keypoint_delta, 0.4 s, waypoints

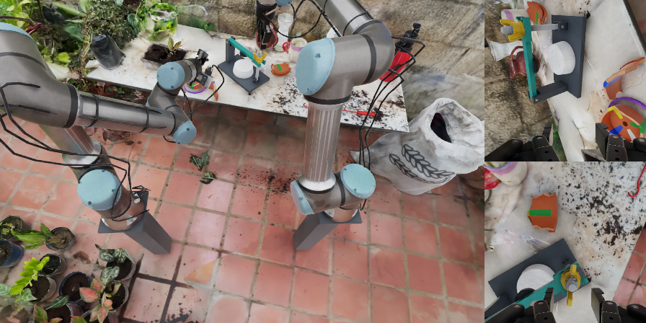R 93 718 976, -4 100 -4, 22 -3 -98, 47. L -146 746 868, 20 56 81, -46 78 -42, 52. Camera 947, 2 87 49, 100 -2 0

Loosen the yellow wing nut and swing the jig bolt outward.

R498563494508500500491501506 L500500500500500500500500500
